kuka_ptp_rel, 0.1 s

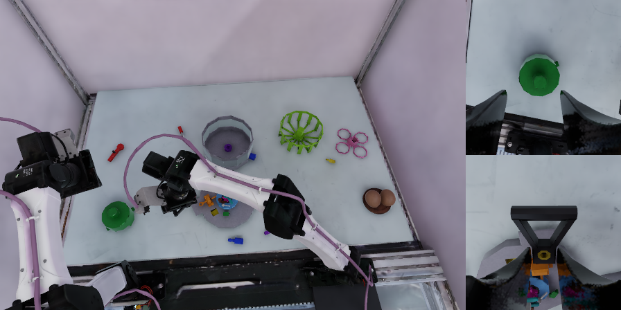R joints 63 137 130 -68 -11 -47, 227 143 90, -5 30 -95, 93 35 6, 24. L joints 19 69 70 -61 2 4, 248 390 212, 49 12 -86, 25 -97 1, 55. Camera -91 5 923, 49 -2 -87, -7 -100 -1

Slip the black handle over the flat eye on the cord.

R: PTP_REL {A1 0.03, A2 0.45, A3 0.25, A4 -0.09, A5 0.08, A6 -0.52}
R: GRIP(11.5)
L: GRIP(55.5)
